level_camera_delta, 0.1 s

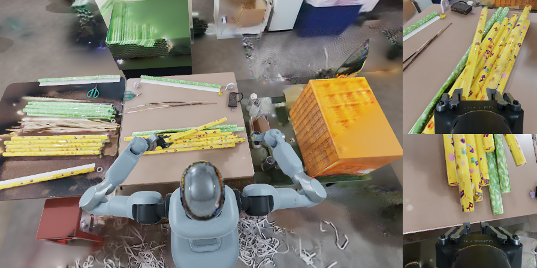R 324 1365 661, -26 87 42, 5 -43 90, 20. L -222 1300 621, 49 73 48, 56 16 -81, 48. Camera 1435, -1 89 45, 100 1 0

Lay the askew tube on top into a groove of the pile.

R497515527500492494499 L514506528498511504499
